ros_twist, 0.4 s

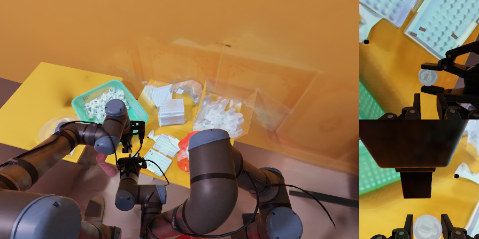R 369 182 20, 85 2 -53, 3 -100 0, 38. L 378 193 93, -5 0 -100, -100 -4 5, 23. Camera -92 -25 1046, 55 -2 -84, -4 -100 0

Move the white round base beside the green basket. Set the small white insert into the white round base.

right_twist: {linear: {x: 0.000, y: 0.000, z: 0.000}, angular: {x: 0.00, y: 0.00, z: 0.00}}
right_gripper: {position: 0.054}
left_twist: {linear: {x: 0.000, y: 0.000, z: 0.000}, angular: {x: 0.00, y: 0.00, z: 0.00}}
left_gripper: {position: 0.024}
